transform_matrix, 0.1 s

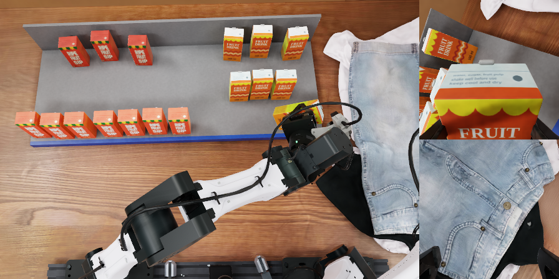R 124 -452 209, 28 -50 -82, -86 -51 1, 68. L 346 -206 127, 83 -22 -51, -55 -41 -73, 48. Camera 38 2 901, 31 1 -95, -1 -100 -2
right matrix: 0.423 -0.861 0.284 0.124 -0.700 -0.509 -0.501 -0.452 0.575 0.013 -0.818 0.209; gripper: 0.068
left matrix: 0.050 -0.550 0.834 0.346 -0.884 -0.412 -0.219 -0.206 0.464 -0.727 -0.507 0.127; gripper: 0.048

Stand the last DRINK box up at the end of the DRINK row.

right matrix: 0.424 -0.860 0.284 0.124 -0.700 -0.510 -0.500 -0.452 0.575 0.013 -0.818 0.209; gripper: 0.069
left matrix: 0.182 -0.349 0.919 0.370 -0.640 -0.752 -0.159 -0.221 0.747 -0.559 -0.360 0.143; gripper: 0.041
